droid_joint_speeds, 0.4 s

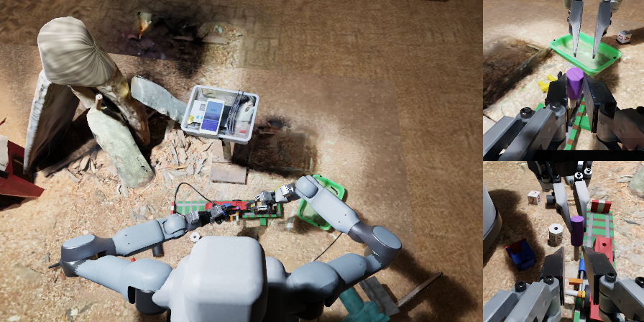R joints -18 33 -43 94 35 8 -58, 338 -47 308, -19 84 -50, 97 24 3, 18. L joints 34 -26 52 -112 -40 -13 6, 333 -2 302, 37 -87 -33, -92 -40 1, 13. Camera 25 -30 1568, 40 1 -92, 3 -100 0

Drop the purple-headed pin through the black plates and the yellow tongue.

[0.01, -0.03, 0.01, 0.00, 0.02, 0.01, -0.03, 0.81, -0.09, -0.26, 0.02, 0.30, 0.02, 0.15, 0.13, 1.00]
